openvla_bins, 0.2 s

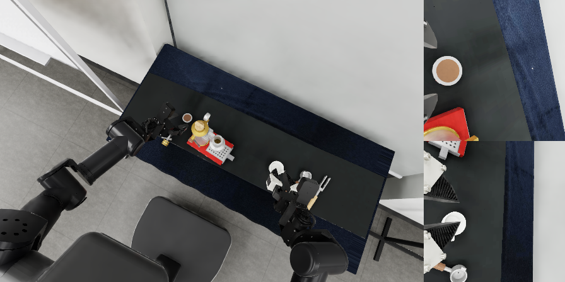R 267 128 984, 10 -38 92, 94 34 4, 32. L -142 -100 1182, 49 -26 83, 69 70 -18, 60. Camera 1174, -1 -25 -97

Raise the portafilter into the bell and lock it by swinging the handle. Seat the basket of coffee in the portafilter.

141 139 142 130 129 146 99 129 127 127 128 129 127 184
